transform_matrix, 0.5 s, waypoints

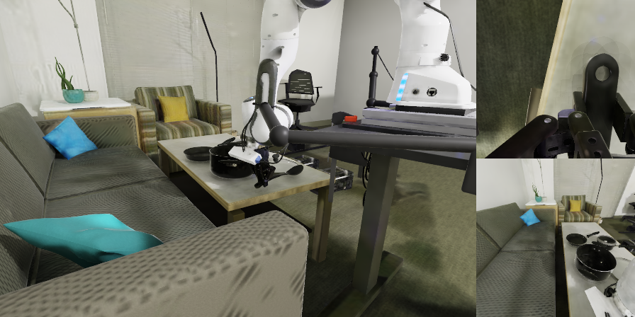R 406 212 36, 3 -21 -98, 100 0 3, 25. Camera -296 935 449, 73 -62 -30, -64 -76 0
matrix: 0.008 1.000 0.025 0.406 0.979 -0.002 -0.205 0.212 -0.205 0.026 -0.978 0.036; gripper: 0.025

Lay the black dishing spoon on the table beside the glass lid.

matrix: 0.054 0.998 -0.018 0.402 0.980 -0.057 -0.189 0.213 -0.190 -0.007 -0.982 0.018; gripper: 0.000
